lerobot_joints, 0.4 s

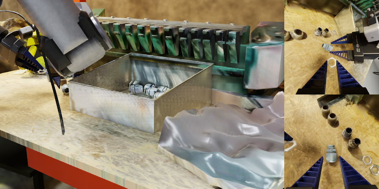R joints -38 -18 40 -102 -33 76 -90, 383 53 34, 31 48 -82, 83 -55 -1, 44. L joints 4 28 4 -121 70 68 91, 338 124 87, 45 -70 -56, -32 -71 63, 26. Camera -369 -795 344, 78 55 -30, 58 -82 0
{"right_j1.pos": -37.6, "right_j2.pos": -18.4, "right_j3.pos": 39.5, "right_j4.pos": -102.1, "right_j5.pos": -32.7, "right_j6.pos": 76.1, "right_j7.pos": -89.9, "right_grip.pos": 42, "left_j1.pos": 3.9, "left_j2.pos": 27.5, "left_j3.pos": 3.6, "left_j4.pos": -120.8, "left_j5.pos": 69.5, "left_j6.pos": 68.4, "left_j7.pos": 90.8, "left_grip.pos": 25}

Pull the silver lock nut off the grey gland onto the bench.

{"right_j1.pos": -37.6, "right_j2.pos": -27.1, "right_j3.pos": 32.3, "right_j4.pos": -121.5, "right_j5.pos": -40.1, "right_j6.pos": 89.2, "right_j7.pos": -83.7, "right_grip.pos": 43, "left_j1.pos": -2.6, "left_j2.pos": 26.3, "left_j3.pos": -5.6, "left_j4.pos": -122.6, "left_j5.pos": 55.2, "left_j6.pos": 67.5, "left_j7.pos": 92.4, "left_grip.pos": 18}
